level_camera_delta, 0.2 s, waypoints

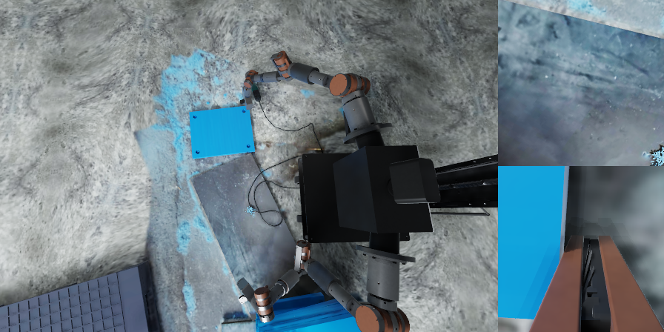R -8 1474 798, -2 100 4, -22 -4 98, 0. L -14 1137 -378, -30 96 1, -59 -19 78, 72. Camera 1497, 0 98 21, 100 0 0

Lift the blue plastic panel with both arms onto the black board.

R501500497499500500500 L500500500500500500499
